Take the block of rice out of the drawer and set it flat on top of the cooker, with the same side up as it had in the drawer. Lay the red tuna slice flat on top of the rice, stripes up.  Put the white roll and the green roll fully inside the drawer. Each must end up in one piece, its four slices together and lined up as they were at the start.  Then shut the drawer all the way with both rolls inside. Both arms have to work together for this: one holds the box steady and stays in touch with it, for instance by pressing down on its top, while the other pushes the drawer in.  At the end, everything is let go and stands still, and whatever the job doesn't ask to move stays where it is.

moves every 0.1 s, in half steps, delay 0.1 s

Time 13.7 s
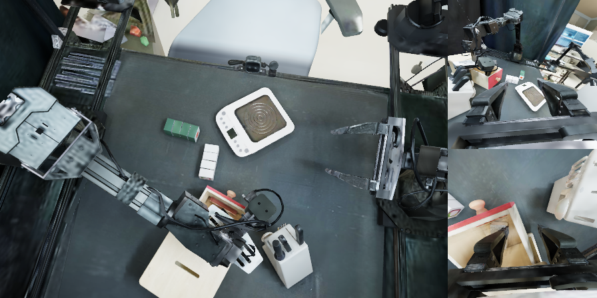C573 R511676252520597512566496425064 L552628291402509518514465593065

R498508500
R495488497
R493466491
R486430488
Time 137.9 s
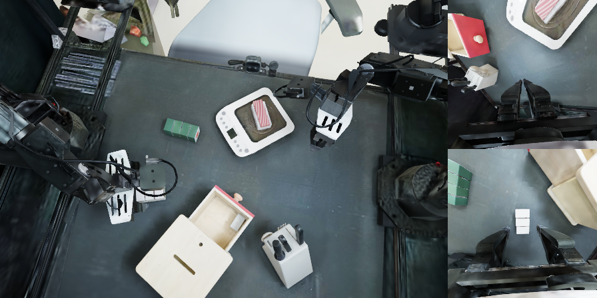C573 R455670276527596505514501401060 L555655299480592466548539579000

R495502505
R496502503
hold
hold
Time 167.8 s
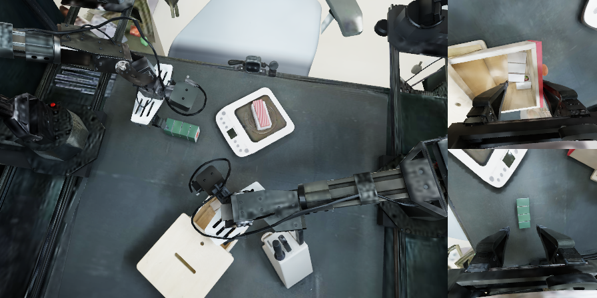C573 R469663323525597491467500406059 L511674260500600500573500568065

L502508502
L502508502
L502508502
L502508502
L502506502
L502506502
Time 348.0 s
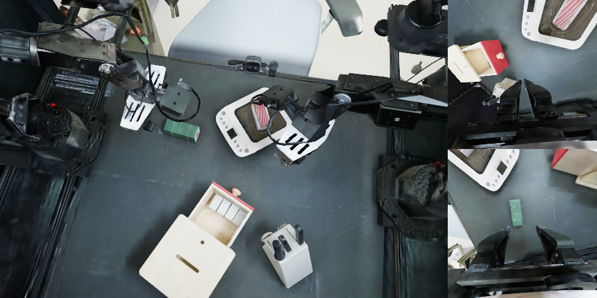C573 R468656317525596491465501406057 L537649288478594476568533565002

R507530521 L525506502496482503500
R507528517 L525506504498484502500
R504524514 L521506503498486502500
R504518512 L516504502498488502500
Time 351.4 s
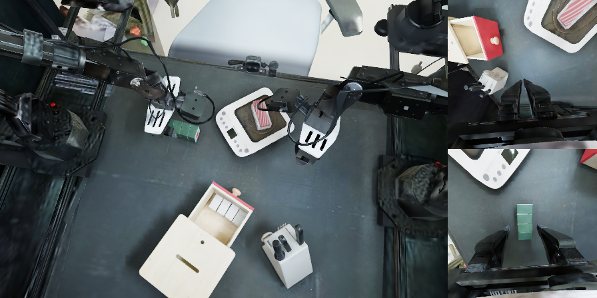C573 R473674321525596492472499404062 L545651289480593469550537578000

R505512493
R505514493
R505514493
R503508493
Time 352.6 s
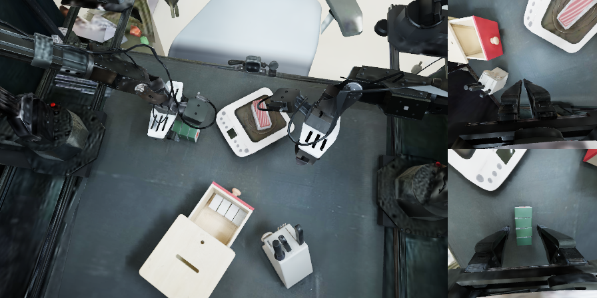C573 R474678320525596492471499404062 L545651289480593469550537578000

hold
hold
R500498502500500500466
R500498500500500500466
R500500500500500500479
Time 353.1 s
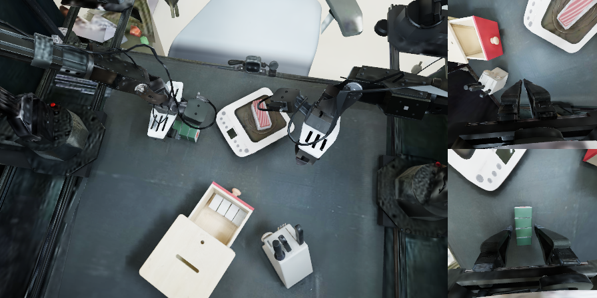C573 R474678320525596492471499404043 L545651289480593469550537578000

R502498502500500500492
R500500502500500500492
R500500500500500500492
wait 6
R500478500
R502456500
R507424495
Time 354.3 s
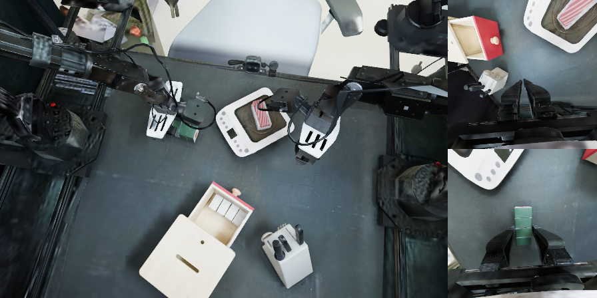C573 R473676320524597492471499404037 L545651289480593469550537578000

R513402490
R521394464500506498490
R532390443496512499490
R538414428494516501490
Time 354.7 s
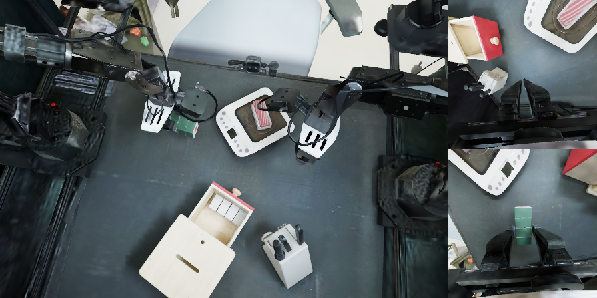C573 R475661317523597491470498405037 L545651289480593469550537578000

R537438426494516501490
R537454426492516501490
R526472447494512501490
R528476447494510501490
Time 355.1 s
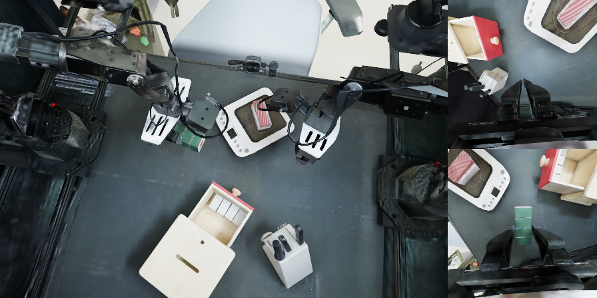C573 R480651305521597486460495408037 L545651289480593469550537578000

R533474438494512503490
R537470424492516503490
R528476443494512501490
R528482443494510501490
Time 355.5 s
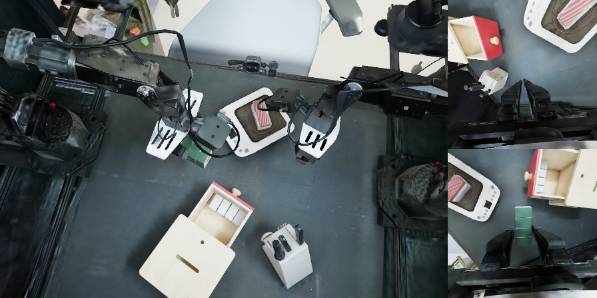C573 R484647294518596481453491412037 L545651289480593469550537578000

R533484436494508501490
R534486430494510501490
R535490424494510501490
R537496424494508501490
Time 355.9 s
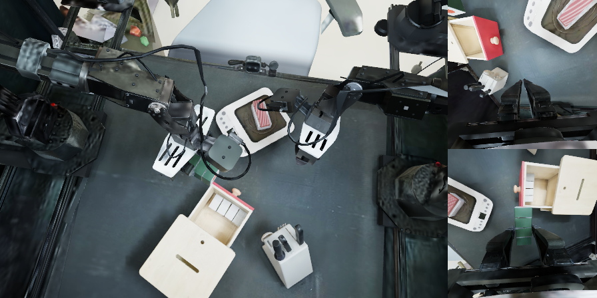C573 R489645284516596478449489415037 L545651289480593469550537578000

R533498436496504501490
R529500439496504501490
R528502443
R526502447498504498490
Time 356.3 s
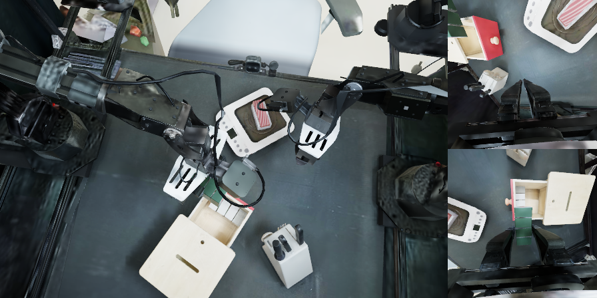C573 R493646274514596475446486417037 L545651289480593469550537578000

R523500452
R520498460
R518496469497502496490
R516496473
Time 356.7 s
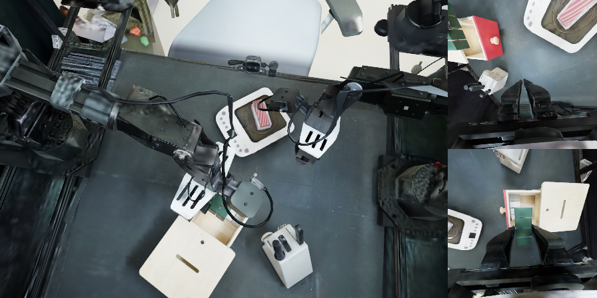C573 R496647267513596475445486418037 L545651289480593469550537578000

R515496478
R514494476498502498490
R515494478
R513494478
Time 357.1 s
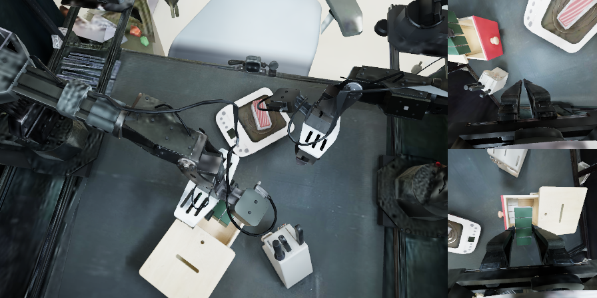C573 R498648264512596474444486418037 L545651289480593469550537578000

R509494482
R508490485
R506490489
R507492493
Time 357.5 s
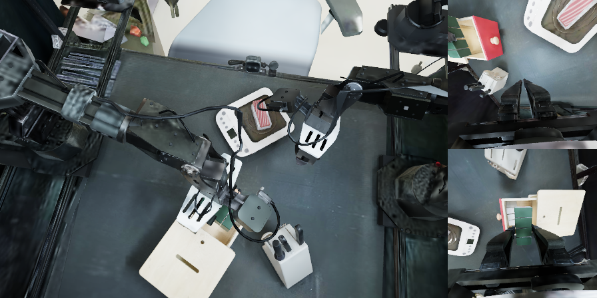C573 R498648262512596474444485419037 L545651289480593469550537578000

R505490493
R505490493
R503492495
R503496495
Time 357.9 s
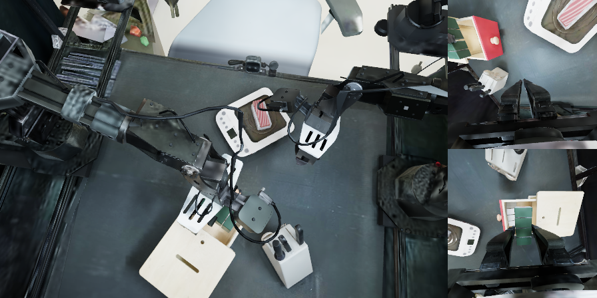C573 R499648262513596474444485419037 L545651289480593469550537578000

hold
hold
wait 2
R502506500492500503490
R504510499487500508490
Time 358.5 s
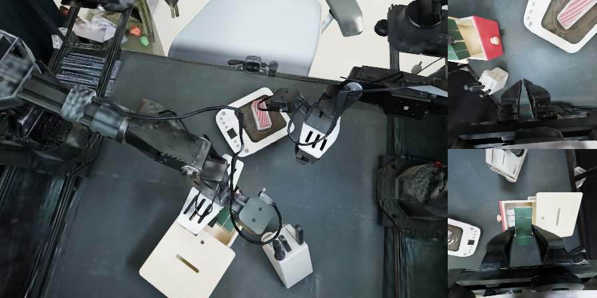C573 R499647261513595473444485419037 L545651289480593469550537578000

R505512503489500508490
R507512509489498508490
R509512507487498508490
R505510505491500507490
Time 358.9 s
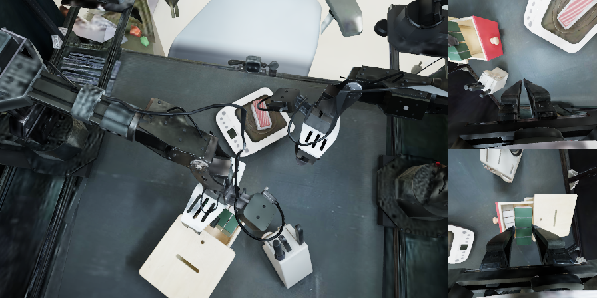C573 R499649260508594466445476420037 L545651289480593469550537578000

R503506508494500503490
R503500506
R503502508
R501502508
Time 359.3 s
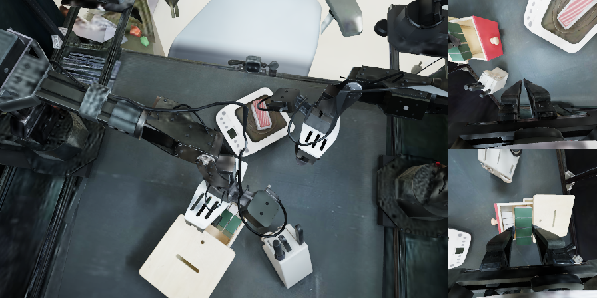C573 R500650259507593463445473421037 L545651289480593469550537578000

R501502508
R501502508
R499504506
R498500502
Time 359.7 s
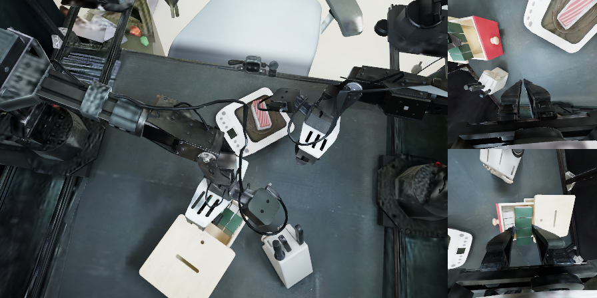C573 R500650260507593463445473421037 L545651289480593469550537578000

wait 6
R500506500
R498510500
R498516500498500502490
R500516500
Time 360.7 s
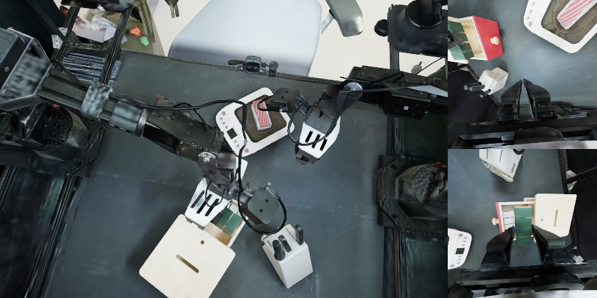C573 R500651260506593463445472421037 L545651289480593469550537578000

R500518502
R501520504498500502490
R500524502
R500526502498498502490
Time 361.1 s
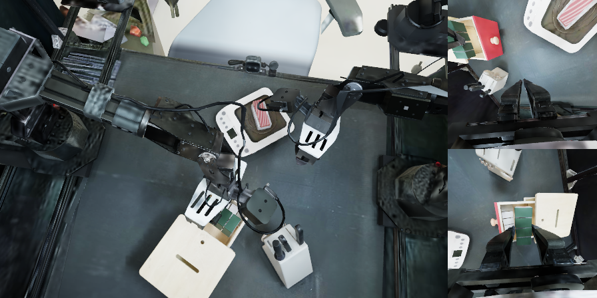C573 R500653260506592462445471422036 L545651289480593469550537578000

R500528498498498502490
R497532496497500505490
R497532494
R497530496
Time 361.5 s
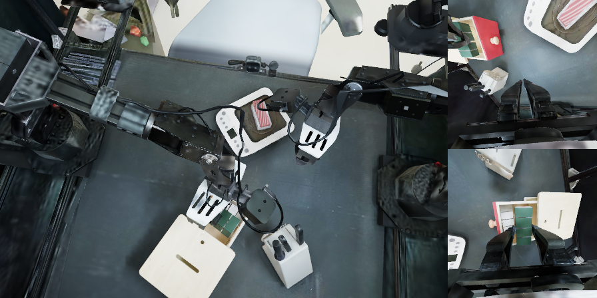C573 R499657260505592460446469422036 L545651289480593469550537578000

R497526496
R497518496
R497518496
R495518493
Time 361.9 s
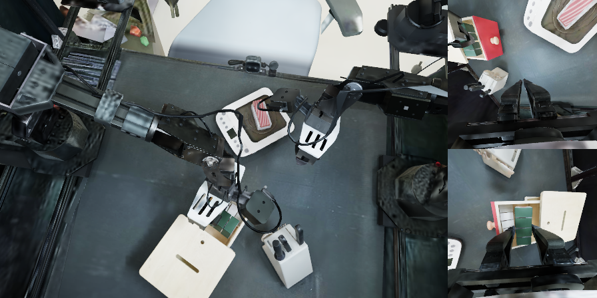C573 R499660260504591460446468422036 L545651289480593469550537578000

R495522493
R495522491
R497514490
R497510492
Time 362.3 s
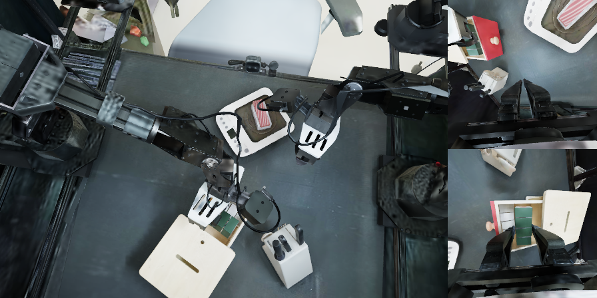C573 R499662260505591460447468422036 L545651289480593469550537578000

R495508493
R497506492
R497506492
R495506493
R497502496
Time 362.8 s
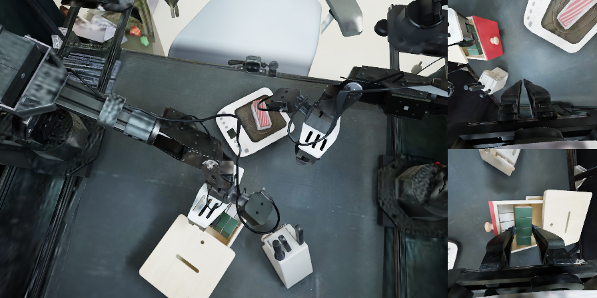C573 R499663259504591460447468422036 L545651289480593469550537578000

R497502496
hold
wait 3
R500508498
R498516498
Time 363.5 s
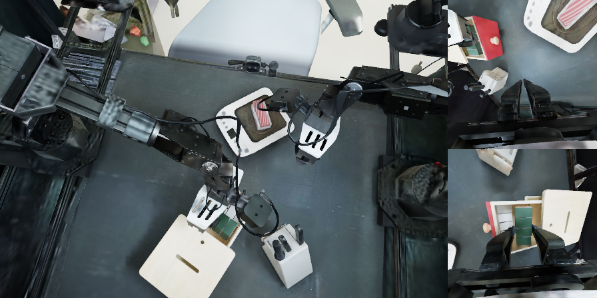C573 R498664258504591460446468422036 L545651289480593469550537578000

R497518494
R497514492
R499512494
R499512496
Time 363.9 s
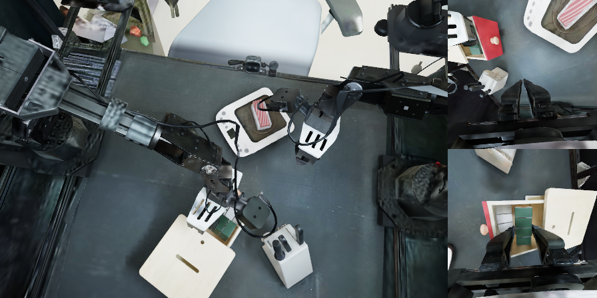C573 R498666258504592460446468422036 L545651289480593469550537578000

R499514494
R499512494
R497506496
hold
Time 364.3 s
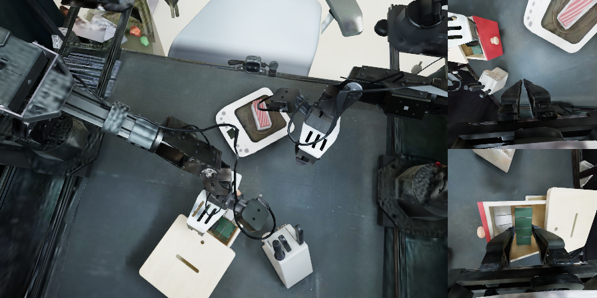C573 R498669257504591460446468422036 L545651289480593469550537578000

hold
hold
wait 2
R502498500500500498514
R502498500500500498506
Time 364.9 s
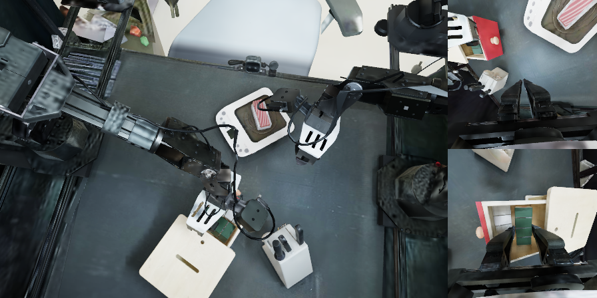C573 R497669257504591460446468422038 L545651289480593469550537578000

hold
hold
hold
hold
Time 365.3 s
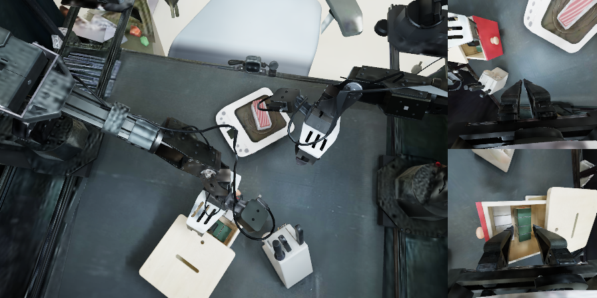C573 R497669257504591460446468422042 L545651289480593469550537578000

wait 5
R503488504500500500493
R503478506500500500493
R507468509502500500489
R514458512502498498492
R519440515503498493483
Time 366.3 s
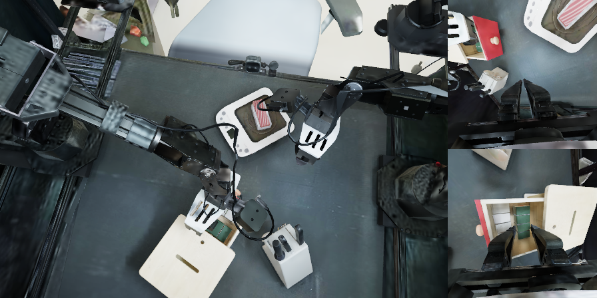C573 R496667257502592461446468422031 L545651289480593469550537578000

R521426521505498491487
R517414516512498486484
R505410507520496483490
R502428498516498485500
